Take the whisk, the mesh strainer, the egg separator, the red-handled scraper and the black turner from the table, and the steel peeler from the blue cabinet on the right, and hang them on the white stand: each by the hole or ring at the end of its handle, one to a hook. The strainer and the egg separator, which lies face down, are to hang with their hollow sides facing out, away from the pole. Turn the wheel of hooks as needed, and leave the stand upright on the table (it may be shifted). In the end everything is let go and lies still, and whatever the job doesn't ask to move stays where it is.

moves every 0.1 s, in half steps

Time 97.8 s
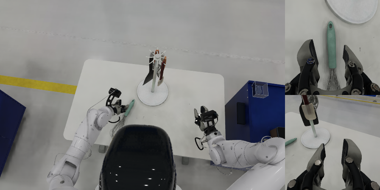C566 R574756347468515594595501532031e611672271 L477805370552566554585469457049e414751263

R513506488498504498500 L515510504496502500500
R511504491 L513510505494502501500
R509504491500504500500e514506484 L513510505
R511504491e516508482 L514510502496500498500
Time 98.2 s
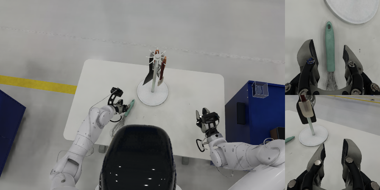C566 R576758345471516594595500530031e613672270 L479807371552568551584467457049e416751266

R509506491498504500500 L512510503
R506504495 L508504503
L504502502
hold
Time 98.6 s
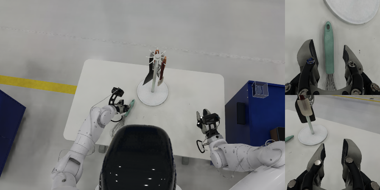C566 R577758344472517594596501529031e614673269 L480808371552569551584467458049e418751267

hold
L504498500
L504498500
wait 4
L502506500490504503500
L504512502483506508500
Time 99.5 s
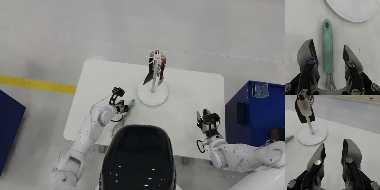C566 R577758344472517594596501528031e614673269 L481809371552572546584466457049e419750269

L509520507477506513491
L511530505471508513491
L507518505481504508494
L501514508494500503500
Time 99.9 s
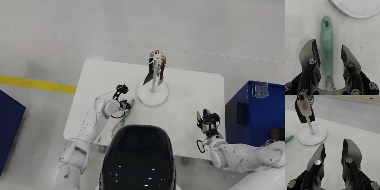C566 R577758344472517594596501528031e614673269 L483813372549581534585466459041e425746278

L500522502496500502500
L502524500
L504516504
L502516502
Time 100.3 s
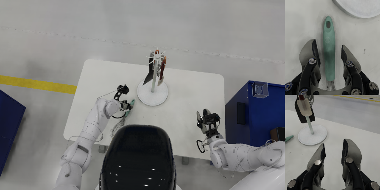C566 R577758344472517594596501528031e614673269 L483817373548581532585466459041e428745279

L502516500
L502516500496500500500
L500510502
L498506502500500500460
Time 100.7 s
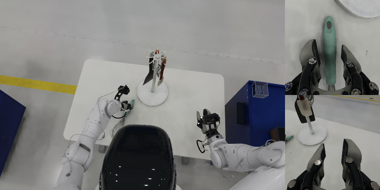C566 R577758344472517594596501528031e614673269 L484819373548582531585466459041e429744281

L498506500500500500460
L498506498498500502474
L498506496498500502478
L498506496498500500478
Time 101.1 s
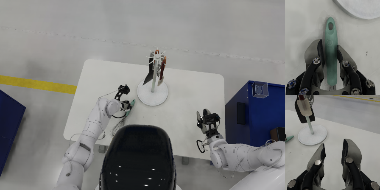C566 R577758344472517594596501528032e614673269 L484819373548582532585466459023e430744281

L496506496498500500478
L496506496
L498504496
L498504496
L498504496
L498504496
L498476496506496497490
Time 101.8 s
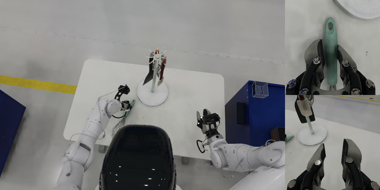C566 R577758344472517594596501528032e614673269 L484819373548582532585466459023e429744280

L498450498511494495490
L503412506523496489490
L509386509531496488490
L513388509537498488490
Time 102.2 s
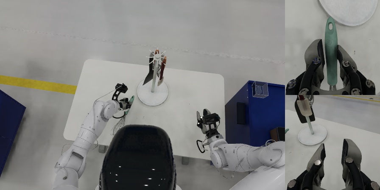C566 R577758344472517594596501528032e614673269 L484802373551573546584468457022e420749272

L517396508539504490490
L515404506539504490490
L515404508539504490490
L517406504539504492490
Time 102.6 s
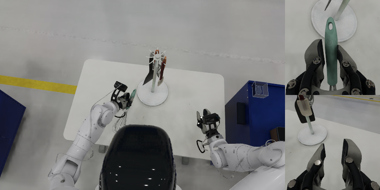C566 R577758344472517594596501528032e614673269 L487786375556556561582474448022e415751265

L515402506539504492490
L515404506537506492490
L515404506539506492490
L515404506539504490490
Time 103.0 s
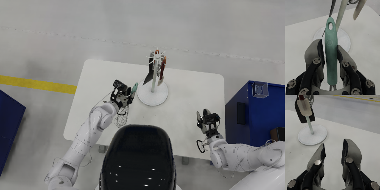C566 R577758344472517594596501528032e614673269 L490767376561535571579486440022e412751262

L515404504537504490490
L515404506537504492490
L515402506539504492490
L515402506539504492490
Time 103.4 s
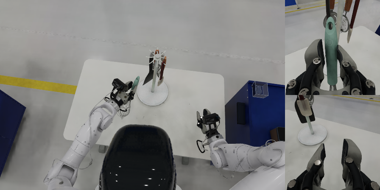C566 R577758344472517594596501528032e614673269 L493746377564508576577499436022e412751262

L517402504539506490490
L534406520537504486490e537502526
L548414537532502484490e559500542
L542440532519502488490
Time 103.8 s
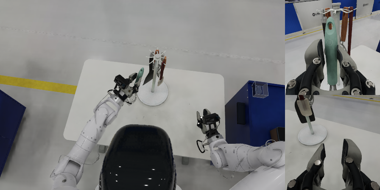C566 R577758344472517594596501528032e614673269 L500730381565485574575508435022e419751266

L522468520507502493490
L513482513506500495490
L513482509506500495490
L513484509
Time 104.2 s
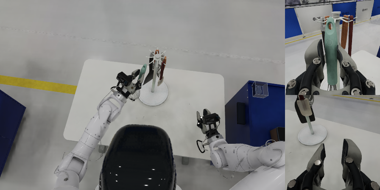C566 R577758344472517594596501528032e614673269 L503728384565481573576508435022e423751270

L511484509504500496490
L511482509506500495490
L509484507
L504486504
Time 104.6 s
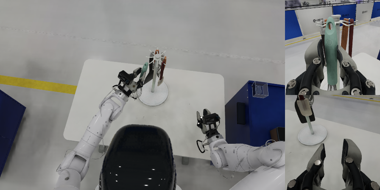C566 R577758344472517594596501528032e614673269 L504726385565479573576507435022e424750271

L502488500
L502492500
L502492500
L502490500
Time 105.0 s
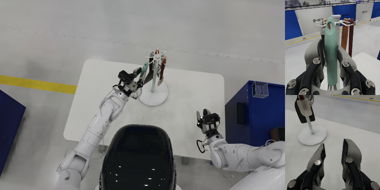C566 R577758344472517594596501528032e614673268 L505726385565479573576507435022e425750271

L500488500
L500492500
L500496500
hold
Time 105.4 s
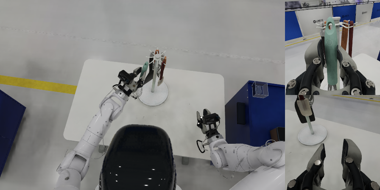C566 R577758344472517594596501528032e614673268 L505725385565478573576508435022e425750272

hold
L507504505506500495490
L515512510509500491490
L519520512505502493490
L517516510504502496490
